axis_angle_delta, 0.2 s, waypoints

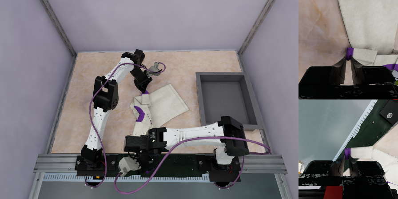R -43 36 112, -40 25 -88, 82 53 -22, 11. L 414 71 32, -14 -47 -87, -92 -26 29, 13. Camera -173 7 947, 50 3 -87, 1 -100 -3

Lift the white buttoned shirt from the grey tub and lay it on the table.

right position: 0.0 -0.1 0.0; rotation: -0.81 -0.28 -0.52 0.2; gripper: 0.0
left position: 0.2 0.1 0.4; rotation: 0.38 -0.91 -0.19 1.2; gripper: 0.0
